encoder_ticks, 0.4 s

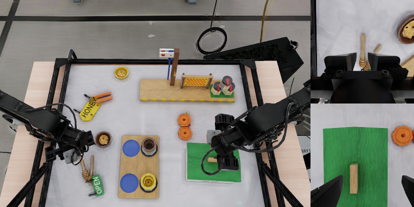R joints 27 79 76 -74 8 29, -103 -208 201, 2 26 -97, 100 -5 0, 67. L joints -22 59 31 -49 13 42, -104 308 57, -30 -12 -95, 40 -92 0, 25. Camera -314 8 1000, 43 -1 -90, 0 -100 1
2359,2947,2914,1204,2139,2379,67,1798,2715,2395,1492,2199,2529,25

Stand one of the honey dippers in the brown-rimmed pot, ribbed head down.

2359,2947,2914,1205,2139,2379,68,1781,2741,2369,1545,2196,2514,24
